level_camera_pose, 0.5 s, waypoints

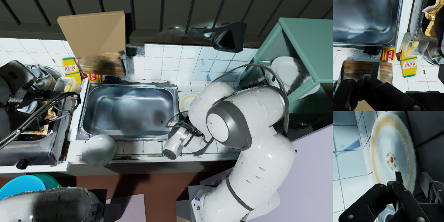R 221 925 465, 41 47 78, -22 88 -41, 35. L -386 538 336, -4 86 51, -100 -1 -7, 88. Camera 1054, 8 87 48, 100 -9 0
R555731366541547578478588459035 L404635334496586551400499493088

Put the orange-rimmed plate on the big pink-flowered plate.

R557732371541547578477588459035 L404635334496586551400499493089
